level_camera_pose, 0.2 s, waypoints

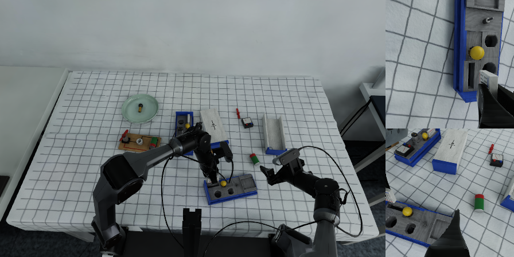R 287 764 359, -38 63 67, 87 -1 50, 70. L 82 828 337, 26 94 -20, 23 -27 -94, 9. Camera 928, 1 83 56, 100 -1 0
R572691340462563567587499550070 L520707334526594480523473406009

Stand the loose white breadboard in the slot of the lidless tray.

R571690340460562567586501551070 L521710334523595479522474406002
